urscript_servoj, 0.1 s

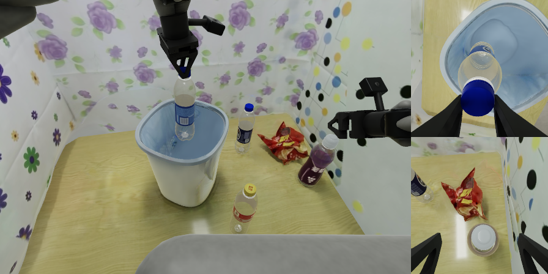R joints 13 36 37 -143 53 82 0, 485 -331 302, 72 7 -69, 9 -100 -1, 79. L joints -89 36 -66 -92 18 70 -72, 537 121 435, 9 -5 -100, -91 -40 -6, 31. Torso joints 704. Base. Camera 63 61 686, 70 0 -72, 0 -100 0
servoj([0.2188, 0.6342, 0.6491, -2.5014, 0.9261, 1.4391, -0.0072]) # right
rq_move(31) # right
servoj([-1.5529, 0.6235, -1.1572, -1.6001, 0.3186, 1.2159, -1.2506]) # left
rq_move(167) # left
set_torso([0.704])
set_base([0.000, 0.000, 0.0000])

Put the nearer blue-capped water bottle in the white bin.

rq_move(28) # right
servoj([-1.5101, 0.6235, -1.1431, -1.6217, 0.3255, 1.2207, -1.1857]) # left
rq_move(255) # left
set_base([0.000, 0.000, 0.0002])
